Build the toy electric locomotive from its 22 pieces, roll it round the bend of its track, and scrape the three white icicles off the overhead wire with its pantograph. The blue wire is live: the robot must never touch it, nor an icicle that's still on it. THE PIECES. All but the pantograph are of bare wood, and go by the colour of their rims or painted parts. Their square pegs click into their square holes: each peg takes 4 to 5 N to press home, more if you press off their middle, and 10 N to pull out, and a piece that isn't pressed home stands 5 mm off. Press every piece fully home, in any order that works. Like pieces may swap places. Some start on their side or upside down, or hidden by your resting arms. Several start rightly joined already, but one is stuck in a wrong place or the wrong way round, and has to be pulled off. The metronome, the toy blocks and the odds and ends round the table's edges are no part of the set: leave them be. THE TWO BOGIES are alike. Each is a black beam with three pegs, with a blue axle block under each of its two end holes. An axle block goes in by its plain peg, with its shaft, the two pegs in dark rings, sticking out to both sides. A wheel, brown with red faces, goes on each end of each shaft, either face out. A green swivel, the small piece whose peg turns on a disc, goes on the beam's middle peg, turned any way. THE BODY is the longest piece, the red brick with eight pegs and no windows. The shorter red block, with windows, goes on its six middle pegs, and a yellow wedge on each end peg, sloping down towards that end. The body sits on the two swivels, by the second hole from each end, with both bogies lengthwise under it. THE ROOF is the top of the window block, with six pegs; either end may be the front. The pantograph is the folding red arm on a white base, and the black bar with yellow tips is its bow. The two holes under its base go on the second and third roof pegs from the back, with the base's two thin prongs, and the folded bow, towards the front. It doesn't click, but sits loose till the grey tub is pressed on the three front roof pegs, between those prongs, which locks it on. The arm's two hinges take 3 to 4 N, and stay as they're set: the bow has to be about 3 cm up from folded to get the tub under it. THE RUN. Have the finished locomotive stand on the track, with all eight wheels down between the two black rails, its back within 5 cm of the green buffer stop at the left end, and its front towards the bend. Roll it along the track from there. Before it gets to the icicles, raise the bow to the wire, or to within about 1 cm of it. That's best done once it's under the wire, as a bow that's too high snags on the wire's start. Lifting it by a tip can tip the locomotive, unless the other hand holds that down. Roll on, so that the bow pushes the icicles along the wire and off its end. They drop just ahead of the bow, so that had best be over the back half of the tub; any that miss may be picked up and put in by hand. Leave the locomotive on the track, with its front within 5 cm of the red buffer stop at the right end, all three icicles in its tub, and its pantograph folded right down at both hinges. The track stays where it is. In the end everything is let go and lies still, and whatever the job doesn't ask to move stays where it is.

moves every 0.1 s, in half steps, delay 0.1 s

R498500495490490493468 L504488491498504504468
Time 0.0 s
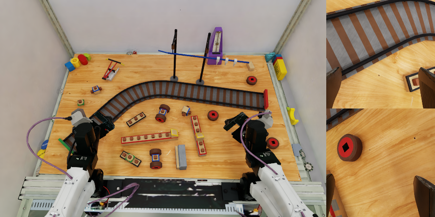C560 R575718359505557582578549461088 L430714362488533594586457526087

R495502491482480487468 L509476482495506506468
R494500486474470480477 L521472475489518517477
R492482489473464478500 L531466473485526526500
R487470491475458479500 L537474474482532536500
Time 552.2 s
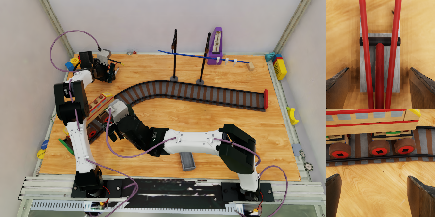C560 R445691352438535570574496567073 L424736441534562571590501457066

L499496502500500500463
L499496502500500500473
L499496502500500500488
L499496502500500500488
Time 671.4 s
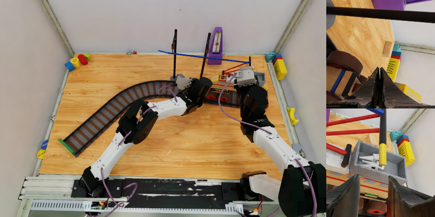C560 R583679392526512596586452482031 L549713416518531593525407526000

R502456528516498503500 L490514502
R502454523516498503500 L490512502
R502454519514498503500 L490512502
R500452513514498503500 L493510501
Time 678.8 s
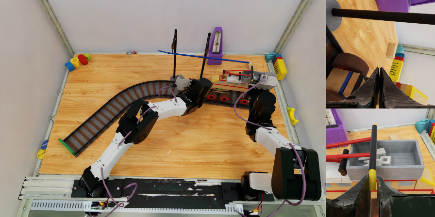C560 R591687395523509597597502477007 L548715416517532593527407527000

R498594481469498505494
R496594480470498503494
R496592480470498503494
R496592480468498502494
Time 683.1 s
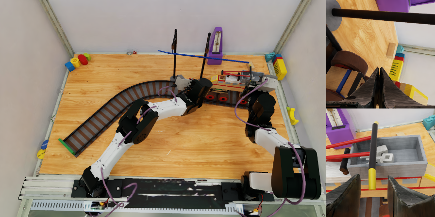C560 R590688395520508598597509479030 L548715416517532593527407527000

R504494497497504492500
R504494497497504492500
R504494497497504492500
R504494497497504492500
R504494497497504492500
R505494498497504492500
R506494496497504492500
R505496498496504494500
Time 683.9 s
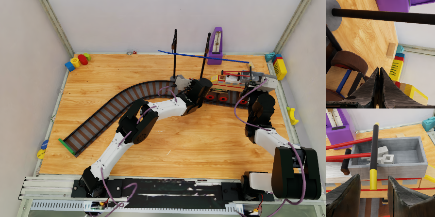C560 R589687394521507598597507479030 L548715416517532593527407527000

R505500498495504496500
R504502500495504497500
R504504500
R504504500
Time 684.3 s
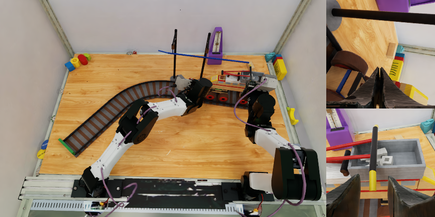C560 R590687394521507597597506478030 L548715416517532593527407527000

R504502500
R504502500
R504502500
R504502500
R504502500
hold
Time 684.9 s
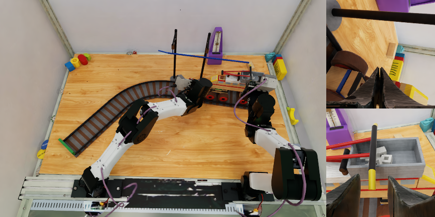C560 R590687394522508597597506478030 L548715416517532593527407527000

R502498501
R501494503
R501494503
R499494502
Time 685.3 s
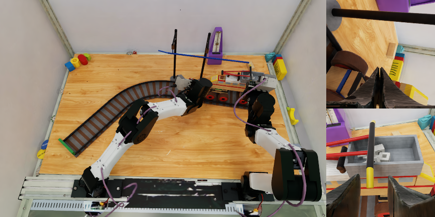C560 R590688394523509597597505477030 L548715416517532593527407527000

R499494502
R499494502
R499494502
R499494502
R499494502
R499494502
R499494502
R500496500
hold
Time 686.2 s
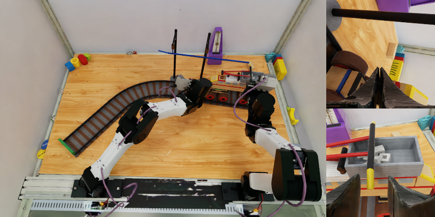C560 R590687394523509597597505477030 L548715416517532593527407527000

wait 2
R497498483 L487500496
R495498469 L473500491
R485498444 L463494466
R478514427 L461462447
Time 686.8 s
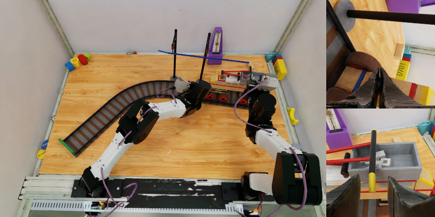C560 R590683392522505597597506477030 L546721414516536592530409530000

R467530426488500501500 L466418434509500487500
R462532437484502501500 L474392431513500482500
R462534450482502500500 L485396426514500480500
R468542460479504498500 L487418427512500484500
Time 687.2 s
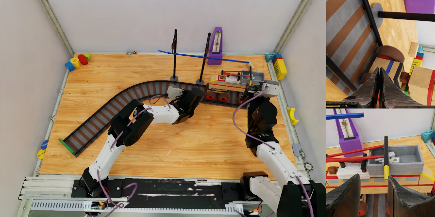C560 R583675382520499598598508480030 L537721405515538591532411532000

R480548468477506497500 L487440436509498487500
R489550477477508497500 L483452449507496490500
R494546481479508497500 L485452462507496490500
R499538488484506497500 L492450476507496490500
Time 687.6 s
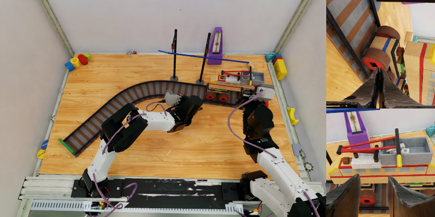C560 R578675377520502598598507480030 L535717394516536592531410530000

R504534493487506498500 L494450479508498488500
R505530498490504497500 L496452480507498490500
R504528500490502497500 L494458477506498492500
R502528501490502497500 L497456479506498492500
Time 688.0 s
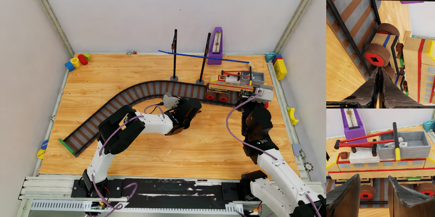C560 R578676376522504597597507478030 L533716391516536592530410530000

R502528501490500497500 L497456479507498490500
R502526501492500498500 L496458480504498491500
R500526500492500498500 L496460480504498491500
R500524500492500498500 L498460486504500491500
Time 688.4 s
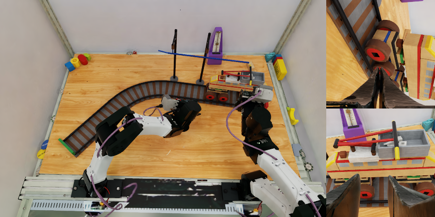C560 R578677376522505597597506478030 L532715388516535592530409529000

R500524500492500498500 L498464490505500494500
R500524500492500498500 L501468494505500494500
R500524500492500498500 L502468496505500494500
R499524502492500498500 L504468497505500494500
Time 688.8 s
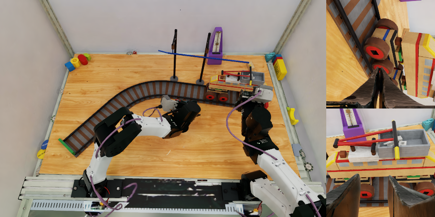C560 R578677376522505597597506478030 L531714387516535592529409529000

R499522502494500499500 L503468495505500494500
R501522503494500499500 L504468495505500494500
R501520503494500499500 L502468496505500494500
R499520502494500499500 L504468497505500494500
R499520502494500499500 L504468497505500494500
R499520502494500499500 L502468496505500494500
R501522503494500499500 L503468495505500494500
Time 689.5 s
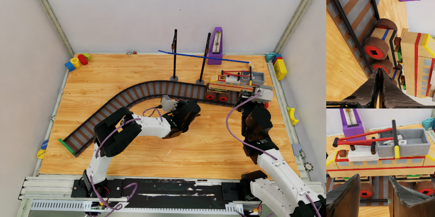C560 R578677376522506597597506478030 L531714387516535592529409529000

R501522503494500499500 L502470496504500495500
R499520502494500499500 L504468497503500495500
R499520502 L504468497504500495500
R500520500 L504468495504500495500
R500520500 L504468497504500495500
R499520502 L504468497503500495500
R499518502 L504468497503500495500
R499518502 L504468497504500495500
R499520502 L504468495504500495500
R499518502 L504468497504500495500
R499518502 L504468497504500495500
R499518502 L504468497504500495500
R499518502 L504468497504500495500
R499518502 L504468497504500495500
R500518500 L504468497503500495500
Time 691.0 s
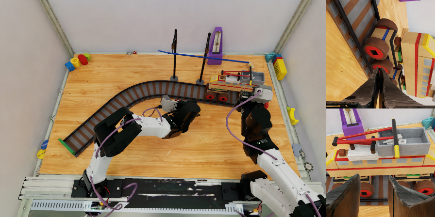C560 R578678376522506597597506477030 L531714387516535592529409529000

R500514500 L504470497503500495500
R500512500 L504474497
R500510500 L504486497
R501510498 L504490497
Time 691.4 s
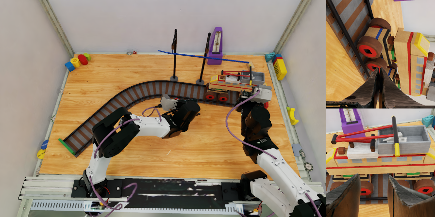C560 R578679376522507597597505477030 L531711387517533593527408528000

R501508498 L504490497
R501508498 L502490496
R501508498 L502490496
R501508498 L502492496
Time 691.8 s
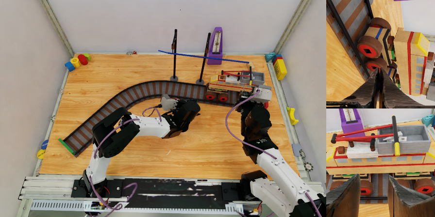C560 R578679376522508597597505477030 L532711387517533593527408528000

done
